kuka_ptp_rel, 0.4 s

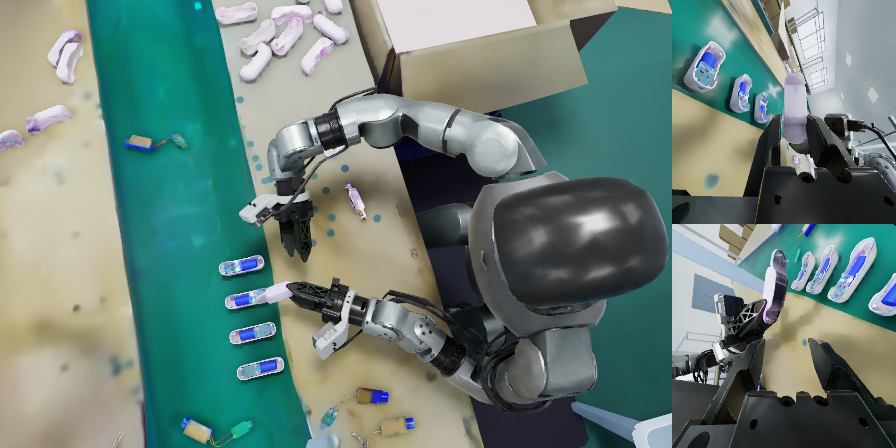R joints -68 -44 39 42 60 57 70, 314 -79 104, 5 91 -41, 43 -39 -82, 48. L joints -22 17 -37 -13 -79 -11 23, 331 -12 112, 89 -43 -13, -7 -43 90, 25. Camera 266 48 864, -3 -21 -98, -99 16 0

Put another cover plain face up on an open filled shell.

R: PTP_REL {A1 -5.04, A2 -3.64, A3 8.66, A4 -3.00, A5 -9.62, A6 -1.26, A7 2.49}
R: GRIP(49.8)
L: PTP_REL {A1 -5.80, A2 1.10, A3 -0.60, A4 0.00, A5 2.44, A6 5.66, A7 12.36}
L: GRIP(0.0)
